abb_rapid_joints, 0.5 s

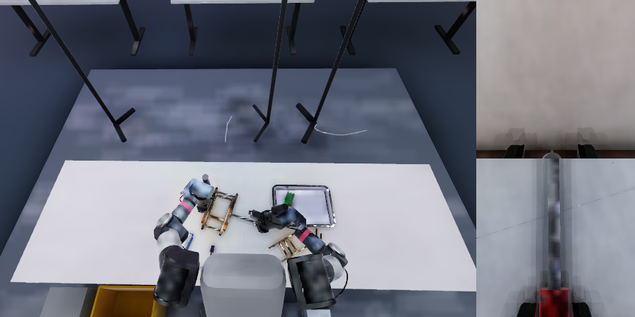R joints -33 -37 34 -93 -53 55 -128, 322 -87 20, 15 49 -86, 95 -31 -1, 22. L joints -59 34 -36 -58 47 77 -8, 418 216 18, 0 0 -100, 95 -31 0, 33. Camera -103 4 1400, 53 2 -85, 2 -100 -1
T_ROB_R: MoveAbsJ [-32.7,-37.1,34.0,-93.3,-53.4,55.3,-128.5], vmax, fine, tool0;
T_ROB_R: g_MoveTo 21.6;
T_ROB_L: MoveAbsJ [-59.3,33.5,-35.6,-57.9,46.6,77.2,-8.1], vmax, fine, tool0;
T_ROB_L: g_MoveTo 32.6;

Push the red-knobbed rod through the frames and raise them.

T_ROB_R: MoveAbsJ [-35.2,-34.1,35.1,-91.4,-51.1,56.3,-126.4], vmax, fine, tool0;
T_ROB_R: g_MoveTo 0.0;
T_ROB_L: g_MoveTo 33.9;
